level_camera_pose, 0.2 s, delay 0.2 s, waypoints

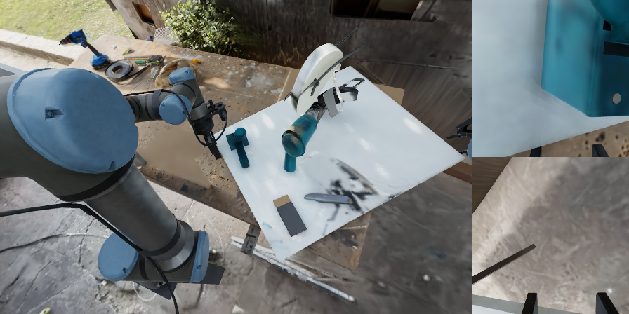R 581 740 400, -23 91 34, 29 40 -87, 50. L -208 731 448, 15 93 -34, 33 -37 -87, 42. Camera 759, -16 85 49, 98 18 0
R645685350477591534529540413050 L448683362515593466533463413042

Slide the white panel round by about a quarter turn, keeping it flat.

R643684346476591534531540414050 L447683365514593465531463412042
